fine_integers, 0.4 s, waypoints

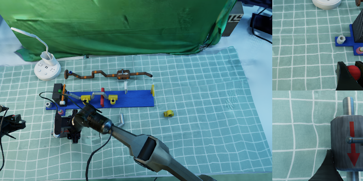R 263 249 48, -4 50 -87, 100 10 1, 52. L 284 422 192, 65 0 -76, 0 -100 0, 18. Camera 48 -27 902, 43 -3 -90, -3 -100 2
26325,24889,4817,-18254,-20137,-4962,5164,28404,42226,19174,-29457,27,-10817,1762

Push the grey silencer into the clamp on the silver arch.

25875,13678,10786,-17378,-20956,-4146,3930,32430,27916,15886,-33128,3636,-9926,220
